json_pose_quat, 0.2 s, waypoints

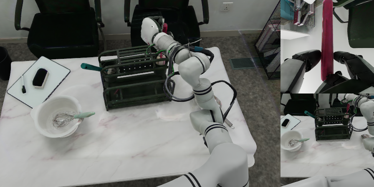R 389 -454 380, -14 -89 -43, 99 -15 0, 21, tips 32 69 158, 30 115 166, 8 89 98, -11 88 90, -30 88 85. Camera 135 215 1081, 25 -45 -86, -88 -48 0
{"arm": {"position": [0.389, -0.454, 0.380], "rotation": [0.347, 0.641, 0.551, -0.407], "gripper": 0.021, "thumb": [0.032, 0.069, 0.158], "index": [0.030, 0.115, 0.166], "middle": [0.008, 0.089, 0.098], "ring": [-0.011, 0.088, 0.090], "little": [-0.030, 0.088, 0.085]}}

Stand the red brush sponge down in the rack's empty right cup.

{"arm": {"position": [0.389, -0.454, 0.358], "rotation": [0.346, 0.643, 0.550, -0.406], "gripper": 0.000}}
